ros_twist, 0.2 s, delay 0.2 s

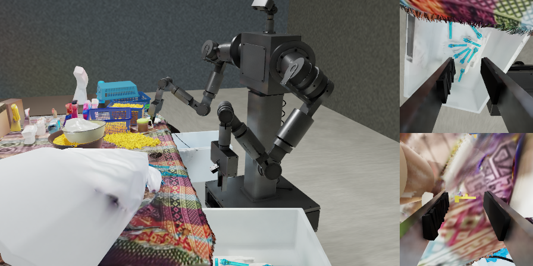R 456 -642 36, 26 -16 -95, -54 -84 0, 42. L 422 526 128, 2 -2 -100, 1 -100 2, 31. Camera 935 1679 815, -32 -88 -34, -94 34 0

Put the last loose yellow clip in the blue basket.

right_twist: {linear: {x: 0.010, y: -0.004, z: -0.033}, angular: {x: 0.00, y: 0.00, z: 0.00}}
right_gripper: {position: 0.040}
left_twist: {linear: {x: 0.000, y: 0.000, z: 0.000}, angular: {x: 0.00, y: 0.00, z: 0.00}}
left_gripper: {position: 0.031}
